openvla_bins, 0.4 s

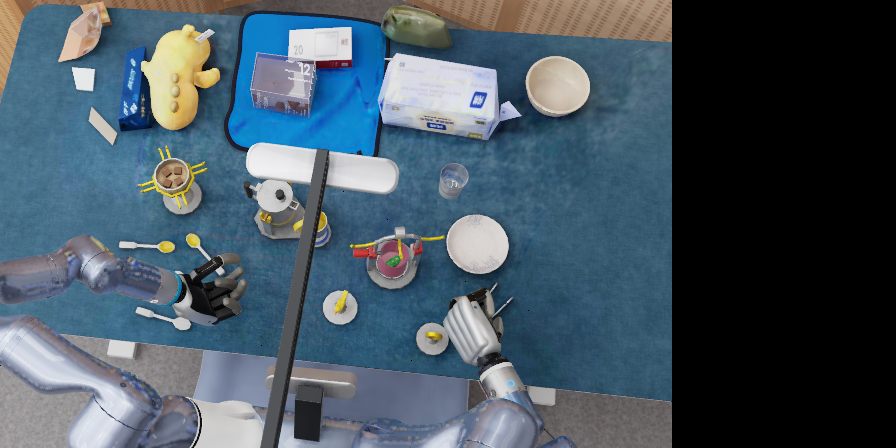R 265 155 1480, 37 -7 93, -72 -66 23, 41, tips -17 95 123, -32 132 138, -27 82 75, -44 82 67, -61 88 57. L -171 71 1452, 41 -76 50, 2 56 83, 27, tips 32 94 114, 58 123 134, 54 83 87, 90 89 99, 80 91 59. Camera 1505, 0 -32 -95

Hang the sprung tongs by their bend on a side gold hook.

129 130 134 127 127 131 114 128 128 128 128 128 128 128 128 128 128 128 128 128 128 128 128 128 128 128 128 128 84 128 128 128 128 128 128 128 128 128 128 128 128 128 128 128
